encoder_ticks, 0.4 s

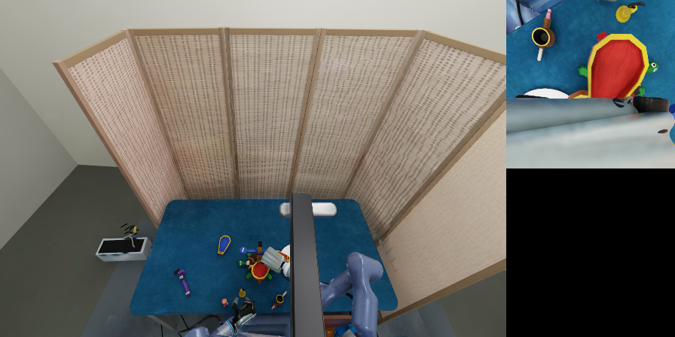R joints 81 -69 -2 -125 -38 62 -64, 357 10 213, 4 5 -100, 40 92 7, 13, tips -31 90 126, -30 125 129, -28 83 92, -42 84 79, -72 97 93. L joints 28 -109 -32 -86 27 -38 -109, 230 146 60, 89 33 -31, 22 -91 -35, 36, tips 18 77 126, 15 136 127, 15 85 84, 29 85 71, 58 99 87. Camera -56 73 1302, 70 4 -72, 5 -100 0
2975,1268,2024,631,1614,2755,1324,13,-31,90,126,-30,125,129,-28,83,92,-42,84,79,-72,97,93,2362,810,1681,1066,2352,1620,812,36,18,77,126,15,136,127,15,85,84,29,85,71,58,99,87

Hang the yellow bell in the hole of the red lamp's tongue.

2975,1268,2024,631,1614,2755,1324,18,-31,90,126,-30,125,129,-28,83,92,-42,84,79,-72,97,93,2354,772,1673,1123,2358,1594,842,33,18,77,126,15,136,127,15,85,84,29,85,71,58,99,87
